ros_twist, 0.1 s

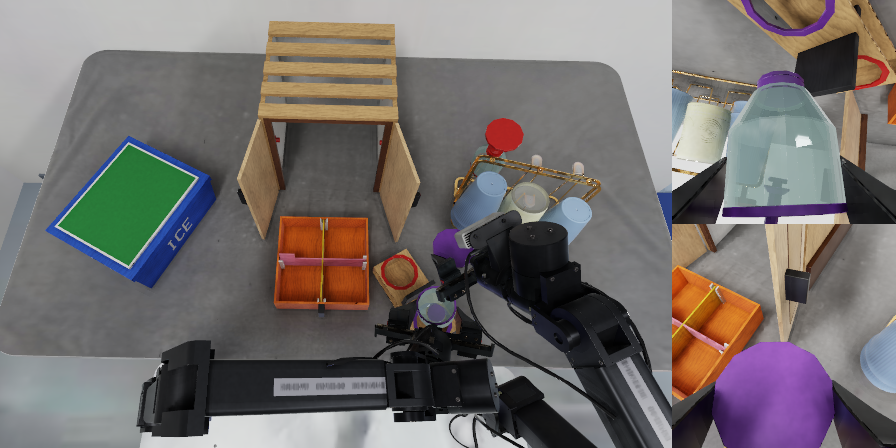R 238 -187 221, 59 37 -71, 50 -87 -3, 66. L 157 -165 163, 73 -28 -63, 20 96 -19, 63. Camera 1 1 855, 40 0 -92, 2 -100 1

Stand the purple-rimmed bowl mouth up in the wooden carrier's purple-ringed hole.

right_twist: {linear: {x: 0.004, y: 0.010, z: -0.003}, angular: {x: 0.02, y: -0.02, z: 0.04}}
right_gripper: {position: 0.040}
left_twist: {linear: {x: 0.004, y: -0.032, z: -0.071}, angular: {x: 0.25, y: -0.05, z: -0.12}}
left_gripper: {position: 0.040}
